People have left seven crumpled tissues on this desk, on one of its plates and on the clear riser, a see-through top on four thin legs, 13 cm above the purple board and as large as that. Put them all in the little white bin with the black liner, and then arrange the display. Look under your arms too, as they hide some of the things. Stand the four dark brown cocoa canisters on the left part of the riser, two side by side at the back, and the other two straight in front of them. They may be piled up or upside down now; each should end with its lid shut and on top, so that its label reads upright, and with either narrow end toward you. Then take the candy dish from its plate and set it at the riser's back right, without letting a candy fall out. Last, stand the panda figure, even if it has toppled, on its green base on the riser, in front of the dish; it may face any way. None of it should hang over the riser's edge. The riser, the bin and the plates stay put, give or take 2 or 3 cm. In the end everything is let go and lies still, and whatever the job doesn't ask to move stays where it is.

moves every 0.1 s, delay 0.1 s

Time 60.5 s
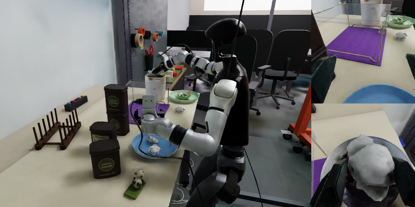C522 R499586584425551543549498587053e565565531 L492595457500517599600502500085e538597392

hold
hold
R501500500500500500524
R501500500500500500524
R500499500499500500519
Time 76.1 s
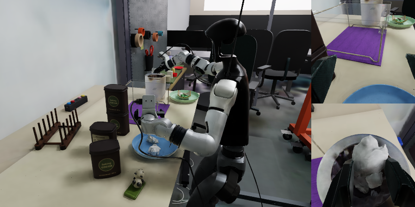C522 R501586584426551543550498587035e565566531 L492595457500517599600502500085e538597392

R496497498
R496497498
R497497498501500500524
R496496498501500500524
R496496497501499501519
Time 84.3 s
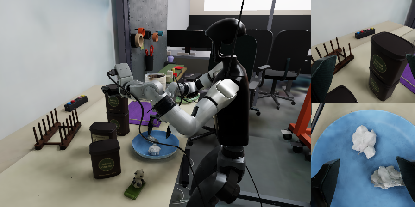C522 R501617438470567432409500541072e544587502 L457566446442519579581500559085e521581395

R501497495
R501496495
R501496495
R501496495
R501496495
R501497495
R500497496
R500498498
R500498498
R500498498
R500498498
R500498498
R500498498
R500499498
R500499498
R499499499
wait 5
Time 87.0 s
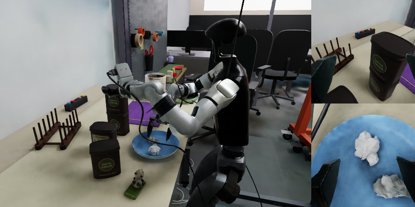C522 R500619433470566431408499538072e543588499 L457566446442519579581500559085e521581395

R494516489501498500500
R495511493
R496509495
R497508494
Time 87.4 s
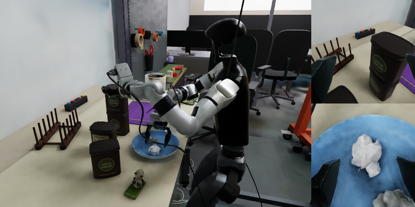C522 R498623430471566431407498537072e542588495 L457566446442519579581500559085e521581395

R498508494
R498507495
R498506495
R498506495500499500500
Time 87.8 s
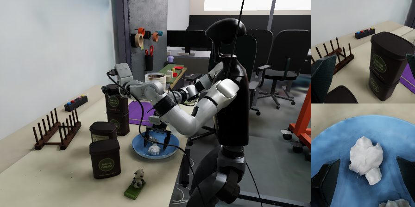C522 R497626428471566431407498537072e542588493 L457566446442519579581500559085e521581395

R498506496
R499504498500499500460
R501502499500499500460
R501500499500499500460
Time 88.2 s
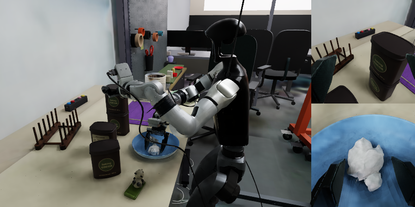C522 R496627427472566431407498536049e542588491 L457566446442519579581500559085e521581395

R501500499500499500462
R501500499500500500469
R501500499500500500469
R501500499500500500469
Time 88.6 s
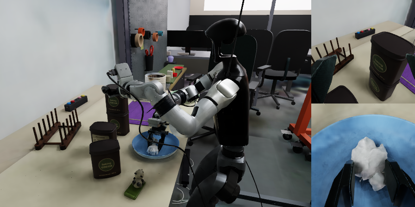C522 R496627427472566430407498536033e541588491 L457566446442519579581500559085e521581395

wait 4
R501492499
R501485499
R500477502
R498475505
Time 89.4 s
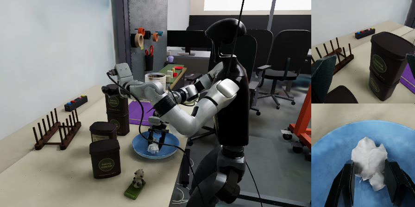C522 R497623427472566431406498535033e541587492 L457566446442519579581500559085e521581395

R496470516498504501490
R493467527498507502490
R491461538496510504490
R490460544496511504490
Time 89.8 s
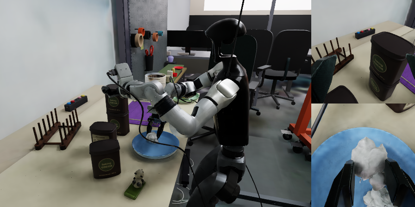C522 R494612435466565432409496542033e541584499 L457566446442519579581500559085e521581395

R488458548495512505490
R488459550495513505490
R488461552495514505490
R489463553495514505490
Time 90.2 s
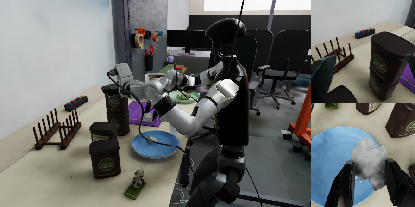C522 R491600452453560435416492554033e544582509 L457566446442519579581500559085e521581395

R491469548496512504490
R493475542496511503490
R495479538496511502490
R497485527497508501490
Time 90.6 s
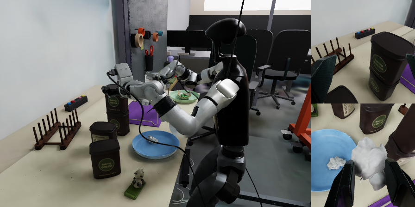C522 R487590470440555442427491567033e549579518 L457566446442519579581500559085e521581395

R497486529498508502490
R497487534498510502490
R497485542498512502490
R498488529498509501490
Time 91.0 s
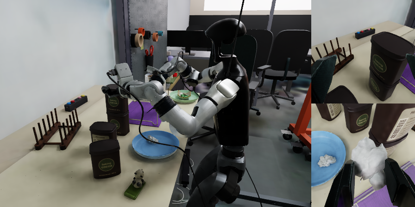C522 R487585481432552448435490575032e552577521 L457566446442519579581500559085e521581395

R499489530498510501490
R499490535497511501490
R499488544498514501490
R499489532498510501490
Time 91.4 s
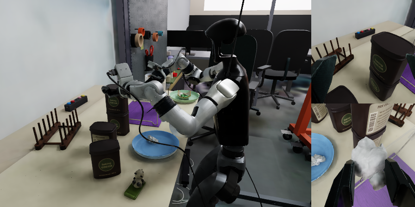C522 R487582492426551456445491583032e556576525 L457566446442519579581500559085e521581395

R500491532498510501490
R501492538497512500490
R501491545497515500490
R501492532498511501490
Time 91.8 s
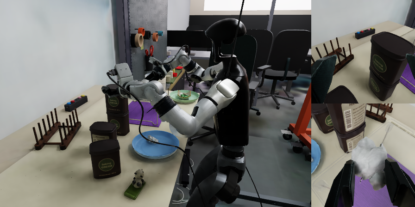C522 R487579504420549465456492589032e560575527 L457566446442519579581500559085e521581395

R502494533498512500490
R503494539498513500490
R504493547498516500490
R503495534499512500490
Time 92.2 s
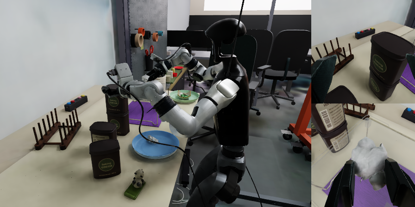C522 R488578516416549476469494595032e563574529 L457566446442519579581500559085e521581395

R503495533499512501490
R504496540498514500490e512492506
R506495548498517500490e513490507
R504495532498511500490
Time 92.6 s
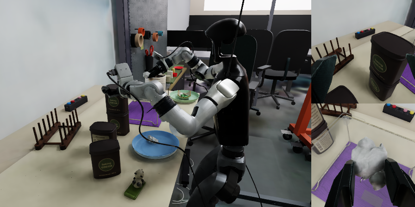C522 R489576528413549489484494599032e566572530 L457566446442519579581500559085e521581395

R504497530498510500490
R505496538499513500490
R506494547499516500490
R505495535499512500490
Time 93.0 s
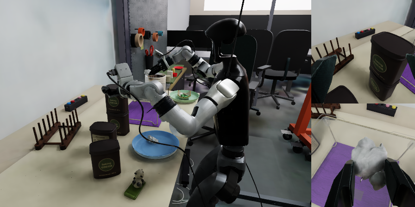C522 R490576537413549497494497600032e568570531 L457566446442519579581500559085e521581395

R505495535499512501490
R506496539499514501490
R508494547499517501490
R507494536500512501490
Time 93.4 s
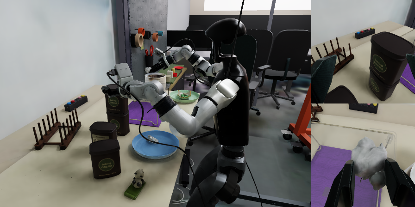C522 R492575549413549508509499600032e568569532 L457566446442519579581500559085e521581395

R507496536500512500490
R508499540500513499490
R510499547500516499490
R509500535500512499490
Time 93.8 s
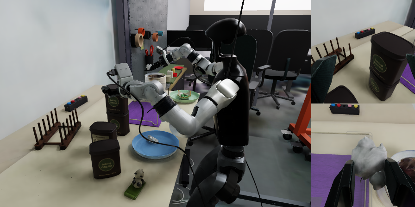C522 R493574561415549520523499597032e567566532 L457566446442519579581500559085e521581395

R510503534500512499490
R511505539501513499490
R510504535501512499490
R510509531501511499490
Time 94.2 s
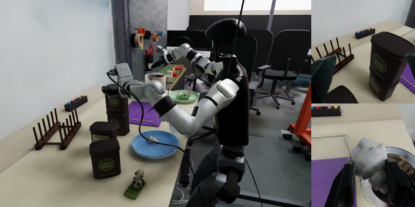C522 R496575572419550532536500593032e566564532 L457566446442519579581500559085e521581395

R510512527501510499490
R509511526501509499490
R508508519501507499490
R507509513501504499490
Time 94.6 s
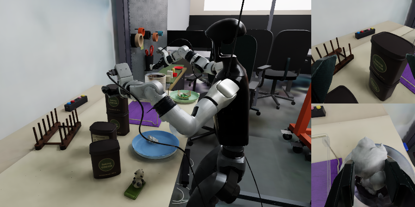C522 R498579580424551540546499589032e564564531 L457566446442519579581500559085e521581395

R505509509501503500490
R505510509
R504507508
R504505507
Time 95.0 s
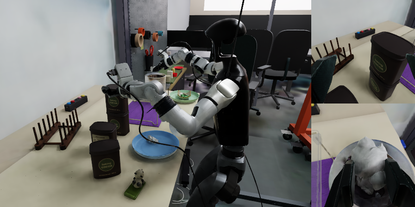C522 R499583582425551542548499588032e564565531 L457566446442519579581500559085e521581395

R504506505
R504507504
R503506504
R502502503
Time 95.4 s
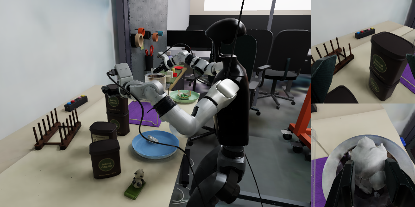C522 R499586583425551542548499588032e565566531 L457566446442519579581500559085e521581395

R502500503
R503499503
R503498503
R503498503
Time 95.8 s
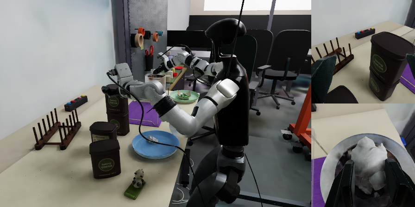C522 R499587583425551542548499587032e565567531 L457566446442519579581500559085e521581395

R503498503
R502497503
R503497503
R503498503
R503498503
R503498503
R503498503
R503497503
R503497503
R502498503
R502498502
R502498503
R502498502
R502499502
R502498502
R502499502
R502499502
R502499502
R502499502
R502499502
R502499502
R502499502500501499524
R502499502500501499524
R503499502501501499519
R503500502
R502499502
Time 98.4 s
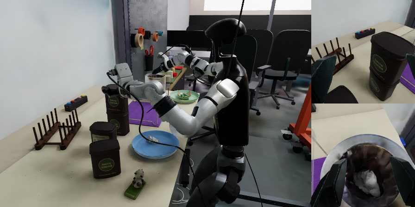C522 R499587583426551543549498587055e565567531 L457566446442519579581500559085e521581395

R502498502
R502499502
R502491502
R502484502
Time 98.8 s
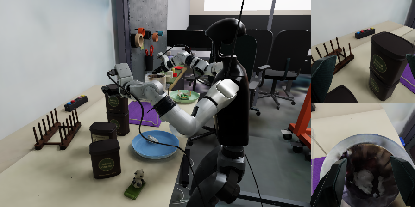C522 R499586583425551543549498587055e564566531 L457566446442519579581500559085e521581395

R502479500500500499522
R502479499500499498522
R497479488501494496511
R492481479501489495500
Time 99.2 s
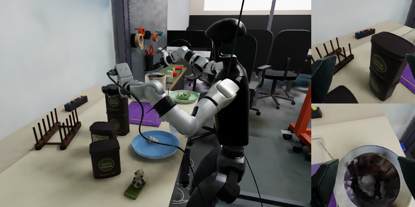C522 R497577580423550540545499589076e563561531 L457566446442519579581500559085e521581395

R488484472502486494500
R486486470502485494500
R488491475501487494500
R488493473501486494500
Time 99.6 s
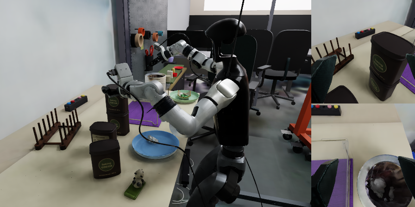C522 R491570569419553525527495596076e560556529 L457566446442519579581500559085e521581395

R489495472501486493500
R490496475502488494500
R491499473502487494500
R491500469502486495500
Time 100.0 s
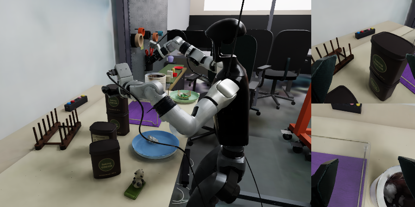C522 R486568560419557513512493599076e556553527 L457566446442519579581500559085e521581395

R492499471502487496500
R492498468502487496500
R493500465502486495500
R493501466502487495500
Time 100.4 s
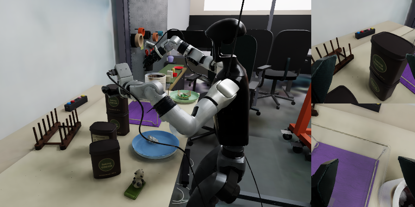C522 R482568546422562498491492599076e554552526 L457566446442519579581500559085e521581395

R495502466502487496500
R495503464502486496500
R496504464502486496500
R496507463502486496500
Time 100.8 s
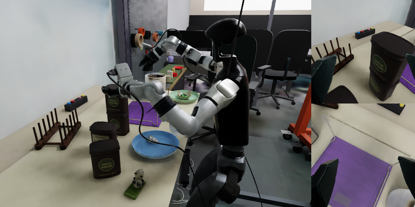C522 R480569535426566488476490596076e552552524 L457566446442519579581500559085e521581395

R497506463502486497500
R497506462501486497500
R498508463501487496500
R499510462501486496500
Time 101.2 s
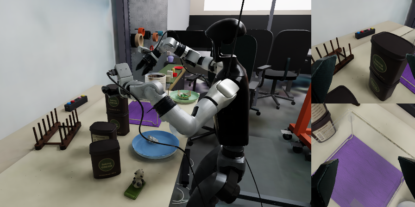C522 R478572521432569477458489590076e550553523 L457566446442519579581500559085e521581395

R499509462502486496500
R500510462502486496500
R501511463502486496500
R501509465502487497500
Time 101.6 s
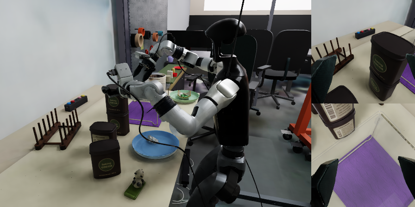C522 R478577504442574465440490579076e546555519 L457566446442519579581500559085e521581395

R502511465502487497500
R503512465502486497500
R504512466502486498500
R506515468502486497500
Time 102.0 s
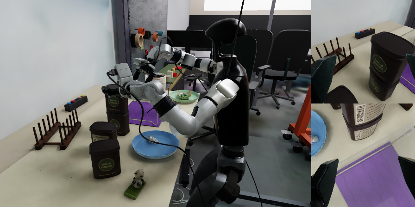C522 R479582491452577458426491567076e543556516 L457566446442520579581500559085e521581395

R507517468502486497500
R507518469502487497500
R509520470502487497500
R511521472503487497500
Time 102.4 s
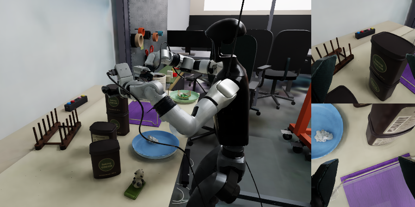C522 R482590478464580452415493552076e540559512 L457566446442520579581500559085e521581395

R512522472503487497500
R513523474503487498500
R513525476503487498500
R513525477503487498500
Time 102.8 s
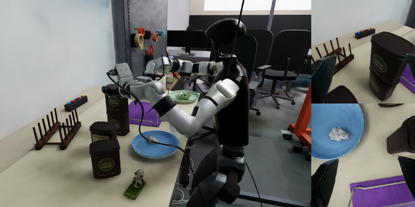C522 R488599467477583449407496536076e538563509 L457566446442520579581500559085e521581395

R507515486502492499500
R507515487502492500500
R508516486503492500500
R509517484503491499500
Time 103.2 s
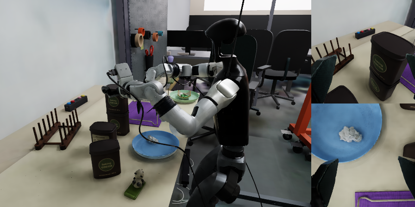C522 R492606460486585449403498524076e537566507 L457566446442520579581500559085e521581395

R505511491502495499500
R503510493501496499500
R503509494501497500500
R503509494501497500500
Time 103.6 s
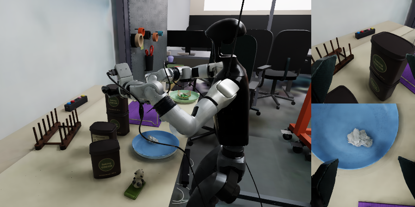C522 R495610456491586449401499516076e536568504 L457566446442520579581500559085e521581395

R501507496501498500500
R501505496501498500500
R499503499
R499503499501499500500
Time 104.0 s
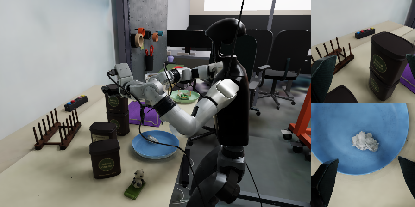C522 R496612454493586450401499512076e536569503 L457566446442520579581500559085e521581395

R500504498
R500505497501498500500
R500504498
R498502500
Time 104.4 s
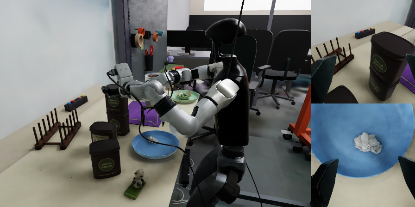C522 R497614452495587450400499510076e536570502 L457566446442520579581500559085e521581395

R497500502
R497499502
R498499502
R498499502
R498499502
R497499502
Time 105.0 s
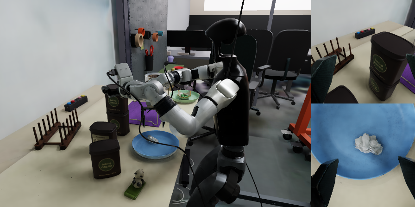C522 R497614452495587450400499509076e536570501 L457566446442520579581500559085e521581395

R497499502
R497500502
R497499502
R497499502
R497499502
R497499502
R497499502
R497499502
R497499502
R498499502
R498499501
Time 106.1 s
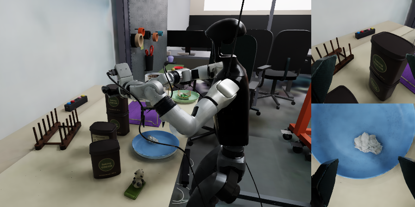C522 R497614452495587451400499509076e536570501 L457566446442520579581500559085e521581395

R498499501
R498499501
R498499501
R498499501
R498499501
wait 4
R499506496
R499513492
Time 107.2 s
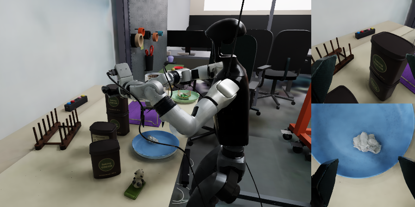C522 R496614452494587451400499510076e536571501 L457566446442520579581500559085e521581395

R499519490
R499521491
R498519493
R498514496
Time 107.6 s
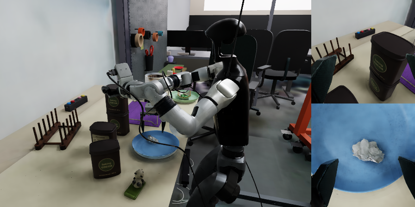C522 R496620448494586450400499509076e535573497 L457566446442520579581500559085e521581395

R499512497
R500511497
R501510496
R500509497
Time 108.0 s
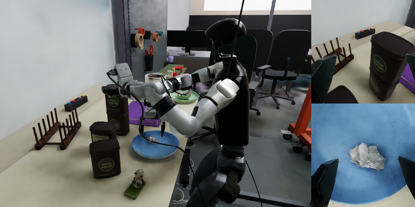C522 R495623446494586450400499510076e535575495 L457566446442520579581500559085e521581395

R501509497
R501509497
R501509498
R501507499500500499460
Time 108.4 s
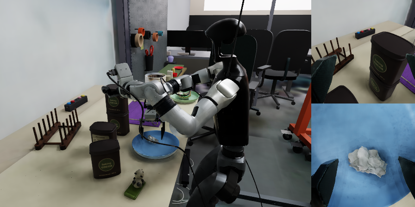C522 R495626445494586450401499510076e535576494 L457566446442520579581500559085e521581395

R501505500500500499460
R501503500501500500460
R502502500501499500460
R502503501501500499470
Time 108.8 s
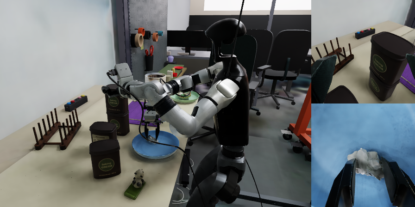C522 R495625444494586449400498509019e535576493 L457566446442520579581500559085e521581395

R502506503502501499482
R503510505502502498490
R503511506503502498500
R502510507503503498500
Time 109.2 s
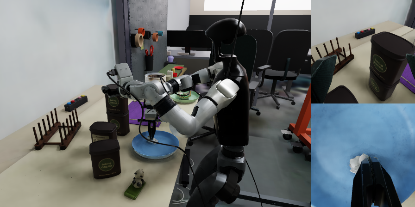C522 R495624443494585448400497507000e535575493 L457566446442520579581500559085e521581395

R503510506503503498500
R503510506503502498500
R502511507503503498500
R502511507503503498500
R503510506503502498500
R503510506502502498500
R503510506503502498500
R503510506503502498500
R502511507503503498500
R503505510503502498500
R503500512503502498500
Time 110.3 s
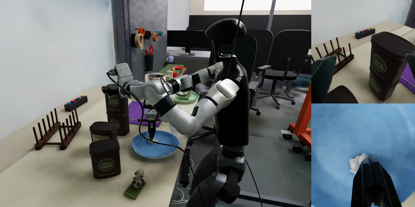C522 R495624443494585448400497507000e535575493 L457566446442520579581500559085e521581395

R503491518503503497500
R504482518501501498500
R505478514500500499540
R506477508499499499540
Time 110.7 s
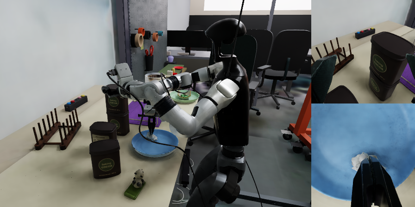C522 R495619451493587451401498511011e535573498 L457566446442520579581500559085e521581395

R505482505499499499540
R503487505499499499540
R503493502500499500532
R502497500500500500516
